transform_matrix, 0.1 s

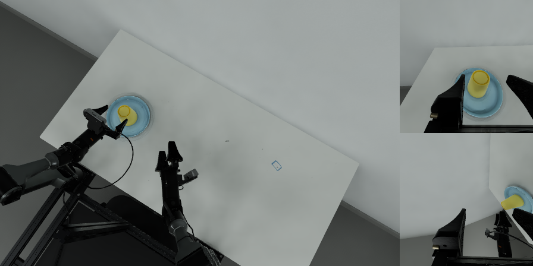R 263 9 216, 78 62 -8, -32 28 -91, 99. L 284 269 136, 90 -5 -43, -6 -100 -1, 89. Camera 129 -204 1347, 21 13 -97, 52 -86 0
right matrix: 0.538 -0.315 0.782 0.263 -0.736 0.277 0.618 0.009 -0.412 -0.907 -0.083 0.216; gripper: 0.099
left matrix: 0.429 -0.063 0.901 0.284 -0.039 -0.998 -0.051 0.269 0.903 -0.014 -0.430 0.136; gripper: 0.089

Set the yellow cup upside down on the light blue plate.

right matrix: 0.537 -0.316 0.782 0.263 -0.736 0.278 0.618 0.009 -0.412 -0.907 -0.083 0.216; gripper: 0.100
left matrix: 0.443 -0.073 0.894 0.281 -0.049 -0.997 -0.057 0.268 0.895 -0.019 -0.445 0.134; gripper: 0.090
